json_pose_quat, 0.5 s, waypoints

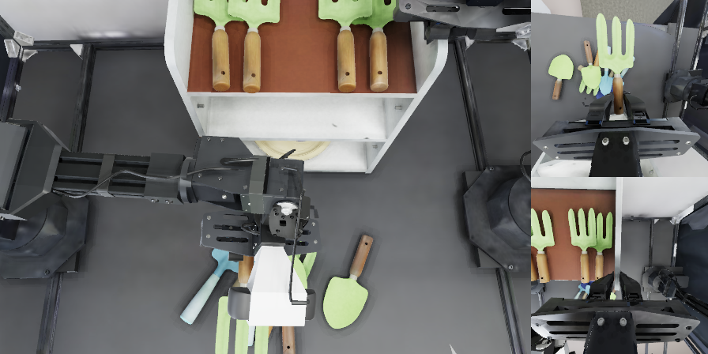R 141 -192 396, 34 -1 -94, -4 -100 0, 11. L -89 41 210, -21 26 -94, 2 97 26, 20. Camera -160 3 791, 31 2 -95, -1 -100 -2
{"right": {"position": [0.141, -0.192, 0.396], "rotation": [0.002, 0.985, -0.018, 0.172], "gripper": 0.011}, "left": {"position": [-0.089, 0.041, 0.210], "rotation": [0.108, 0.004, -0.985, -0.132], "gripper": 0.020}}

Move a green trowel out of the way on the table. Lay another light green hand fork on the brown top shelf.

{"right": {"gripper": 0.000}, "left": {"position": [-0.081, 0.032, 0.247], "rotation": [0.160, 0.303, -0.935, -0.088], "gripper": 0.000}}
